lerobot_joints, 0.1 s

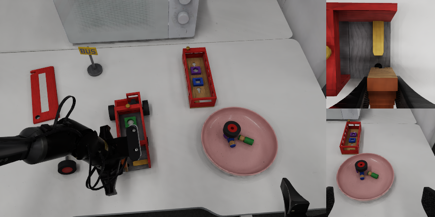R joints -1 -2 -28 -3 63 2, 109 -320 252, 86 -4 -50, -4 -100 1, 100. L joints -46 110 -56 -12 28 52, 249 40 39, 12 -22 -97, -99 -11 -10, 26. Camera 0 -54 693, 53 -4 -85, -7 -100 0
{"right_j1.pos": -0.6, "right_j2.pos": -2.3, "right_j3.pos": -28.1, "right_j4.pos": -3.1, "right_j5.pos": 63.1, "right_j6.pos": 1.8, "right_grip.pos": 100, "left_j1.pos": -45.6, "left_j2.pos": 109.9, "left_j3.pos": -55.7, "left_j4.pos": -11.9, "left_j5.pos": 28.3, "left_j6.pos": 51.7, "left_grip.pos": 26}

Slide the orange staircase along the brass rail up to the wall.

{"right_j1.pos": -0.6, "right_j2.pos": -2.3, "right_j3.pos": -28.1, "right_j4.pos": -3.1, "right_j5.pos": 63.1, "right_j6.pos": 1.8, "right_grip.pos": 100, "left_j1.pos": -46.0, "left_j2.pos": 110.0, "left_j3.pos": -57.1, "left_j4.pos": -12.1, "left_j5.pos": 28.4, "left_j6.pos": 51.9, "left_grip.pos": 20}
